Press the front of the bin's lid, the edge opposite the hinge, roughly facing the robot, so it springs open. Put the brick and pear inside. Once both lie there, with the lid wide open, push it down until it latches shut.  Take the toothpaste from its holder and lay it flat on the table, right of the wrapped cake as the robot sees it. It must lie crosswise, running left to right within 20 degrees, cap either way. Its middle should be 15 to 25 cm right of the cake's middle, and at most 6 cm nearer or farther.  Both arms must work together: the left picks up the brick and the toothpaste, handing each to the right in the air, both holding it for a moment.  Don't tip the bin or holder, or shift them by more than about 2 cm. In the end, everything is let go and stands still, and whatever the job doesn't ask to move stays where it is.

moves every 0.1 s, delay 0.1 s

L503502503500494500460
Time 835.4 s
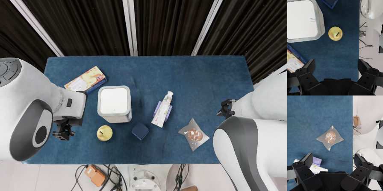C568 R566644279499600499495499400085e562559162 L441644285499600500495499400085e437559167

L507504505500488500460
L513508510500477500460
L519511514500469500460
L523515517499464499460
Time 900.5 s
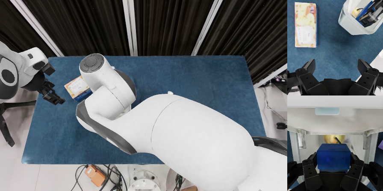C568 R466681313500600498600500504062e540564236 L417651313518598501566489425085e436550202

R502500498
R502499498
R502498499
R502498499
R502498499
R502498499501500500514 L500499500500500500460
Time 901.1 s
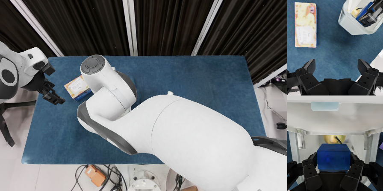C568 R466681312500600498600500504062e540564236 L417651313518598501566489425085e436550202

R502498499501500500505 L500499500500500500460
R502489498501500500505 L500499500500500500460
R502480498 L500499500500500500460
R502461497 L500499500500500500460
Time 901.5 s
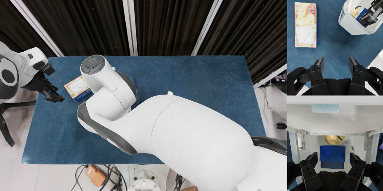C568 R466681313500600499600500504067e540564235 L417651313518598501566489425039e436550202

R502444495 L500499500500500500461
R510426486500504500500 L500499500500500500476
R516416477499507501500 L500499500500500500491
R535430469498518503500
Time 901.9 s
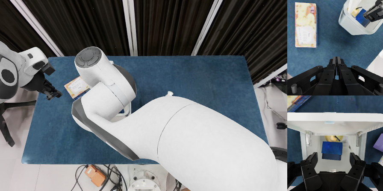C568 R467665313501600501600499502067e543560229 L417650313518598501566489425001e436550202

R553448465497527505500
R569470464497534506500 L513498498499494501500
R579484463496536506500 L525496498498488503499
R580489463496537506500 L546494496498478504499
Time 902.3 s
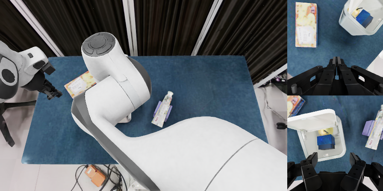C568 R482652307497600500596503474067e551553214 L419650313517599501569489429001e437550201

R576489464497538507500 L562492494499471506499
R572488465497538507500 L571492490500467506499
R570487466498538508500 L574492489501465506499
R569487466497538508500 L573493489503464506499
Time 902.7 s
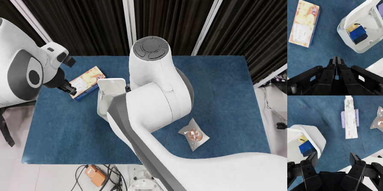C568 R505649301493600499580505440067e560551199 L439646313510599502589492455001e441551197

R569487466497538508500 L570494490504463506499
R568487465496538508500 L562495492504467505499
R567487464495537508500 L554497493504471504499
R566487464494537508500 L539499495504478502499
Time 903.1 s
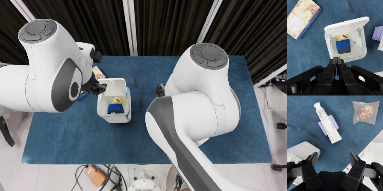C568 R527647295488599500551506414067e565552184 L460643311502600506599499489001e445551192

R565486464494537508500 L528500498504483501499
R557487468494533507500 L515500500503489500499
R548489471495530507500 L506501501502494500499
R533491476496523506500 L502501502502498499499
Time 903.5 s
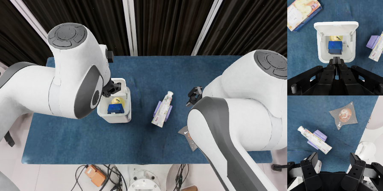C568 R545644290484599499522503402067e566554174 L466643310499600507600501502001e447552190

R522493479497518506500 L500501502
R509495484498511505500 L501501502
R501497487498506504500 L501501502
R496497489499503504500 L501501502
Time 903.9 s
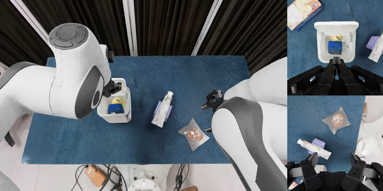C568 R555642287482598500504501400067e565556169 L466643310499600507600501503001e447552190

R494498490499501503500 L501501502
R494498490499501503500 L501501502
R494497490499501503500
R494497490499501503500
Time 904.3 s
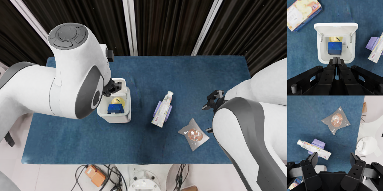C568 R555642286482598500504500400067e565556169 L467643311499600509600500503001e447552190

R494497490500501503500 L500502498
R494497491500501503500 L500502498
R494497491500501503500 L501501498
R494497491500501503500 L501501498
